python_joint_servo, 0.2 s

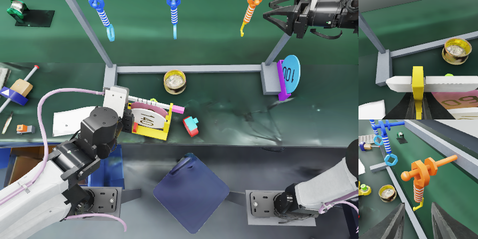R joints -6 106 102 -42 -58 -44, 467 -211 313, 44 81 -39, 88 -47 3, 31. L joints -38 59 25 0 -25 -10, 286 180 150, 86 -12 -50, -19 -98 -10, 7. Camera 55 3 715, 30 2 -95, 2 -100 -2
right.servo_j([-0.097, 1.856, 1.783, -0.741, -1.008, -0.761])
right.gripper.move(0.031)
left.servo_j([-0.661, 1.024, 0.428, 0.004, -0.442, -0.168])
left.gripper.move(0.007)

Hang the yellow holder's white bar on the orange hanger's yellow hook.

right.gripper.move(0.032)
left.servo_j([-0.662, 0.995, 0.455, 0.046, -0.448, -0.186])
left.gripper.move(0.000)
